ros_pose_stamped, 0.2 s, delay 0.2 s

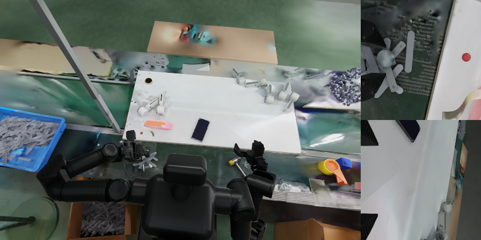R 382 -353 123, 81 18 -56, 25 -97 5, 108. L 261 257 34, 13 -7 -99, 22 -97 10, 46. Camera -113 2 1251, 47 3 -88, 9 -100 1
right_pose: {position: {x: 0.3825, y: -0.3529, z: 0.1229}, orientation: {x: -0.875, y: -0.121, z: -0.467, w: 0.038}}
right_gripper: {position: 0.1078}
left_pose: {position: {x: 0.2605, y: 0.2571, z: 0.0338}, orientation: {x: 0.991, y: 0.114, z: 0.060, w: 0.043}}
left_gripper: {position: 0.0456}

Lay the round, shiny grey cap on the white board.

left_pose: {position: {x: 0.2644, y: 0.2595, z: 0.0048}, orientation: {x: 0.988, y: 0.117, z: 0.051, w: 0.085}}
left_gripper: {position: 0.0453}
